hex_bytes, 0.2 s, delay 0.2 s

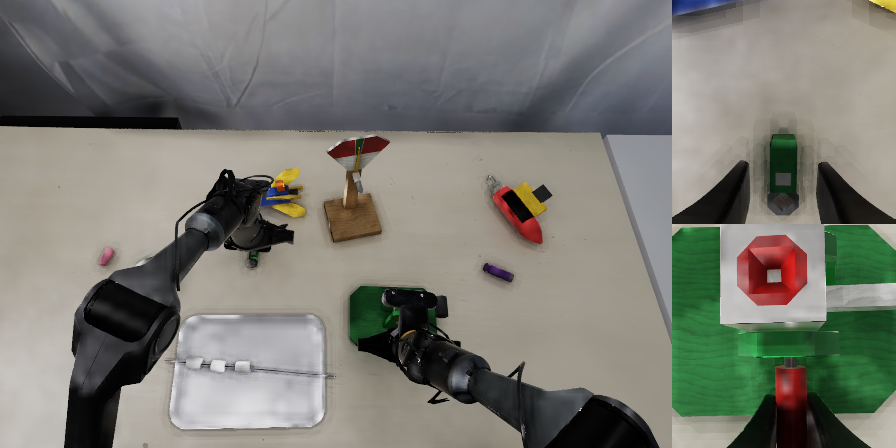R 153 879 253, 0 93 36, 100 0 -2, 14. L -119 888 439, 2 99 15, 100 0 -7, 33. Camera 926, 4 88 48, 100 -4 0

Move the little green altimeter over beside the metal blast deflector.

7EF8007FA800800800FFF7F97FA832800800800ACA
